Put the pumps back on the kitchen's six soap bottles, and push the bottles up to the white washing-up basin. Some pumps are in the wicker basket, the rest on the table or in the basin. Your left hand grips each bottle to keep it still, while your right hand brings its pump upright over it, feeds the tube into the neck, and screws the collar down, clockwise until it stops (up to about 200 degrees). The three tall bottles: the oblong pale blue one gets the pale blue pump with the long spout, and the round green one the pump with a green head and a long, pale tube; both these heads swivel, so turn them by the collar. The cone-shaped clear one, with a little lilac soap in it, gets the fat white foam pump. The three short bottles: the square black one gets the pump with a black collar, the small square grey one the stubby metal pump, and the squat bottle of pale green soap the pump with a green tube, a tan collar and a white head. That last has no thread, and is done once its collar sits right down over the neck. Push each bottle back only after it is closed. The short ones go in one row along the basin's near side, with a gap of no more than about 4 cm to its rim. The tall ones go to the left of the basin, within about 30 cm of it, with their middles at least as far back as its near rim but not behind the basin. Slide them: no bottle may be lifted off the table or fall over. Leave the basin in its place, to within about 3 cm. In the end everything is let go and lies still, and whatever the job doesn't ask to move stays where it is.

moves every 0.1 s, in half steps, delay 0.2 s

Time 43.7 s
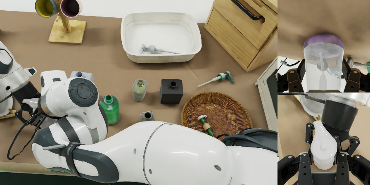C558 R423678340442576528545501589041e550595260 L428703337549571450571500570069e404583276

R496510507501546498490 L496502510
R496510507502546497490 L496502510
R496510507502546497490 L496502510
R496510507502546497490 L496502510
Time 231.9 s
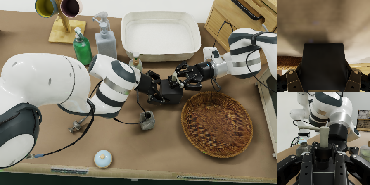C558 R539682373408496461461501592034e616609309 L542705374581559503497500600071e436598297

R505494496
R502494497
R502496497
hold
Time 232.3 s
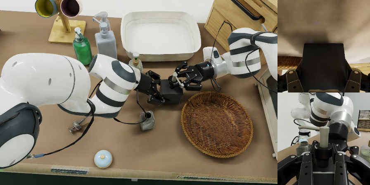C558 R540682373408496460460500592034e616609310 L542705374581559503497500600071e436598297

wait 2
R498500499
R498500499
R497500498499500502490
R495502497
R495508497498500503490
R495512497
R495518497
R495522497
R496522500
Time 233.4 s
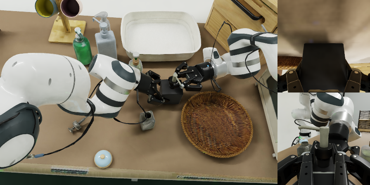C558 R540683372409495460460501591034e617610310 L542705374581559503497500600071e436598297

R496524500
R496524500
R494524501
R494520501
